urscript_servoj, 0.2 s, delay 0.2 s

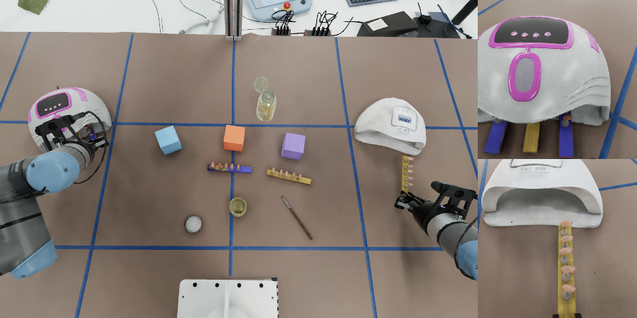R joints 13 -114 115 -50 61 95, 350 -521 51, 59 -14 -80, -23 -97 0, 17. L joints -31 -96 -107 -105 -74 -96, 497 425 64, 53 28 -80, 47 -88 0, 38. Camera 187 -15 796, 35 -2 -94, 0 -100 2
servoj([0.2293, -1.9855, 2.0025, -0.8808, 1.0698, 1.6636]) # right
rq_move(205) # right
servoj([-0.5350, -1.6786, -1.8623, -1.8367, -1.2883, -1.6735]) # left
rq_move(143) # left

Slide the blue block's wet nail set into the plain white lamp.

servoj([0.3639, -1.8870, 1.8739, -0.8006, 1.1610, 1.5457]) # right
rq_move(255) # right
rq_move(145) # left
